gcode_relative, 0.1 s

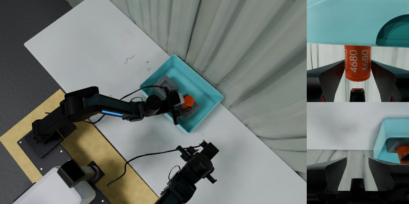R 417 -239 201, 63 3 -78, -5 100 0, 41. L 545 -42 144, 86 -44 -23, 46 89 1, 46. Camera 239 -163 1101, 20 22 -96, 74 -67 0

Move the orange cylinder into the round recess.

T1 G91 G1 X0.0 Y0.0 Z0.0 A0.0 B0.0 C0.0 S42.1
T2 G91 G1 X-0.1 Y0.0 Z-2.3 A0.0 B0.0 C0.0 S17.5
